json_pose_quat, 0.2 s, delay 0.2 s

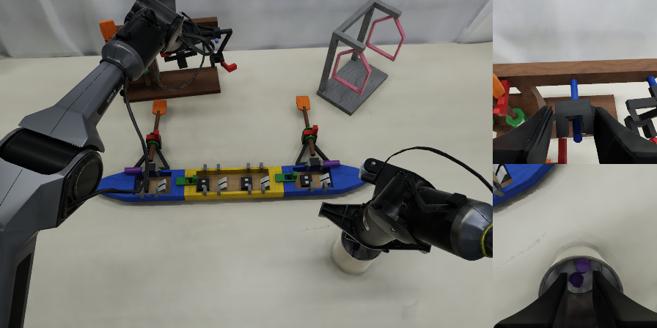R 230 -204 87, 22 -10 -97, -39 -92 0, 21. L 605 129 169, 68 5 -73, 6 -100 -1, 37. Camera -12 7 713, 52 -2 -85, -2 -100 2
{"right": {"position": [0.230, -0.204, 0.087], "rotation": [0.025, 0.973, -0.195, 0.118], "gripper": 0.021}, "left": {"position": [0.605, 0.129, 0.169], "rotation": [0.015, -0.931, -0.026, -0.364], "gripper": 0.037}}

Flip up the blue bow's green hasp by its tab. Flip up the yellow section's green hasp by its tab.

{"right": {"position": [0.247, -0.194, 0.125], "rotation": [0.005, 0.977, -0.178, 0.120], "gripper": 0.019}, "left": {"position": [0.556, 0.120, 0.199], "rotation": [0.005, -0.939, -0.023, -0.344]}}
